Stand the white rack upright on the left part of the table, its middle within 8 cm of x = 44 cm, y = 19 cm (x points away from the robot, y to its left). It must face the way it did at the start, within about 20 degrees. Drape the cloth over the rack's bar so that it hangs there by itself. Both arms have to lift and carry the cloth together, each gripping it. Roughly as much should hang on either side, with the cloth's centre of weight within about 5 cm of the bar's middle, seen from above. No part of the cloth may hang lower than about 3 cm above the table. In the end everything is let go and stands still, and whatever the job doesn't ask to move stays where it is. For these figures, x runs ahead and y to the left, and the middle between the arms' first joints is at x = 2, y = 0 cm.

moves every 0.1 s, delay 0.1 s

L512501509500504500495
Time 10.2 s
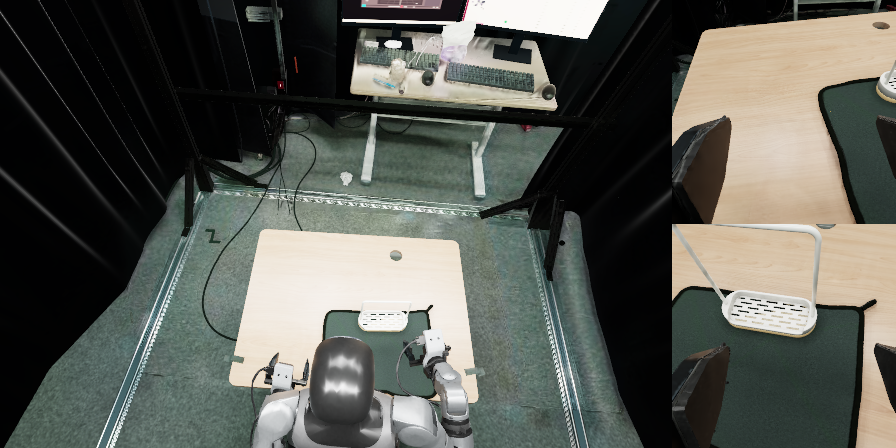C556 R566770336481560578598506519080e574750260 L476773326517532593598502482080e466739240

L524503518500508500495
L534505524499511500500
L535507523498511500495
L535507522498511500495
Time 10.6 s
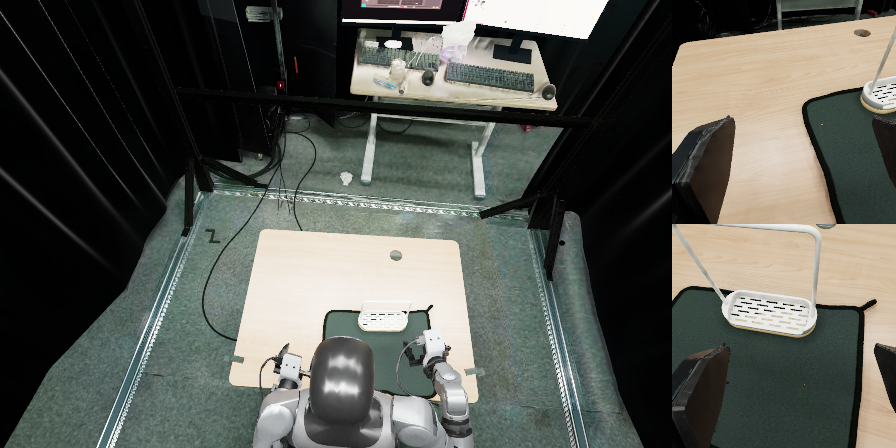C556 R566770336481560578598506519080e574750260 L484773333525530592596502473075e465746245

L535508521498511500500
L535509521498512501494
L535510521497512501495
L535509521497511500500
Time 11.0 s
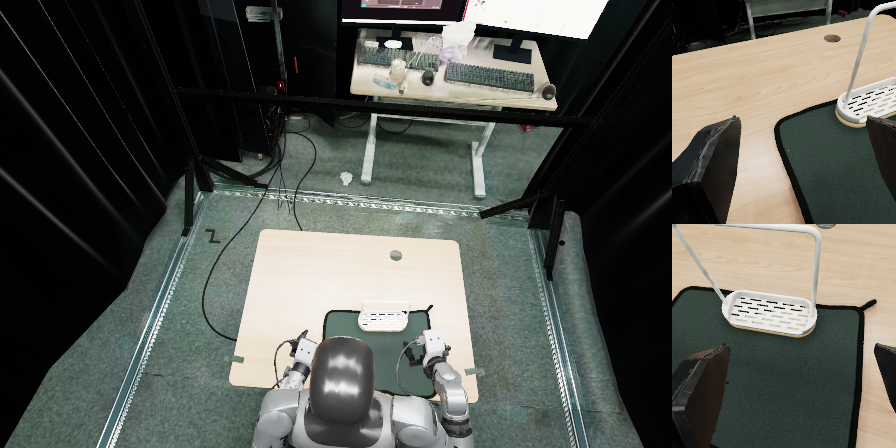C556 R566770336481560578598506519080e574750260 L495774342538530588592502460068e464756257

L535509522497511500494
L536509522498511500494
L534509521498511500500
L524507513498508500500
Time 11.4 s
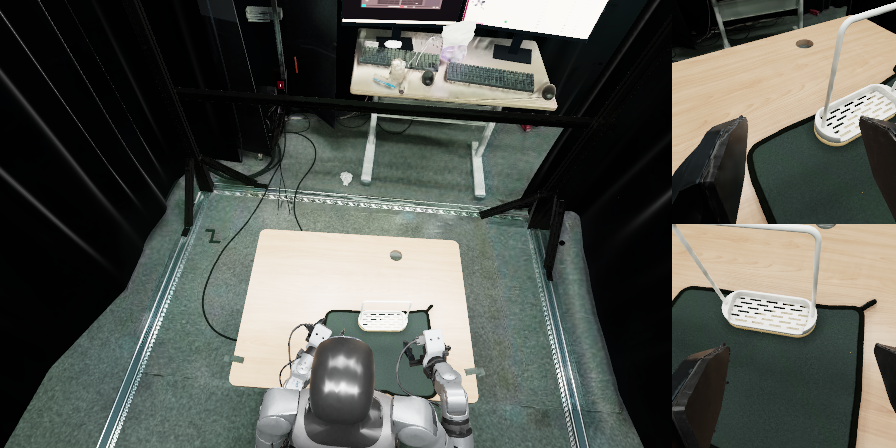C556 R566770336481560578598506519080e574750260 L507776351549530582586501448061e467763269

L520505511498507500495
L519503510499506500495
L520501511500506499500
L517501509500505499500
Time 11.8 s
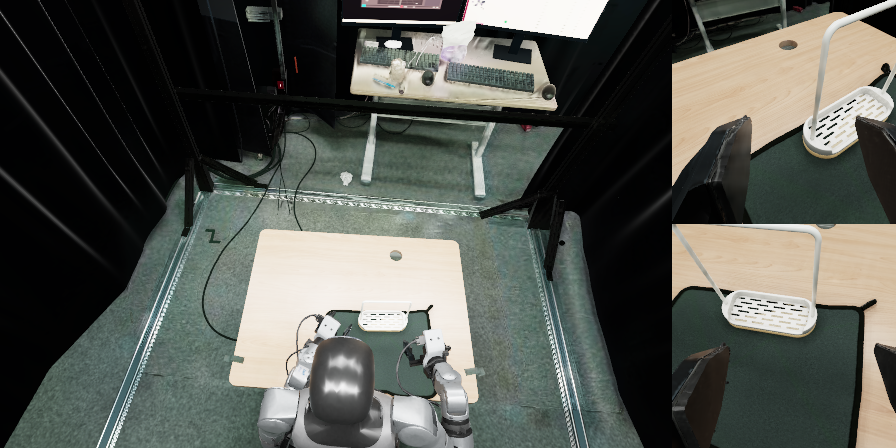C556 R566770336481560578598506519080e574750260 L513778355555532577581501442057e468765277

L515500508500504499500
L514498507501504499500
L513497506501504499500
L512497506501503499500
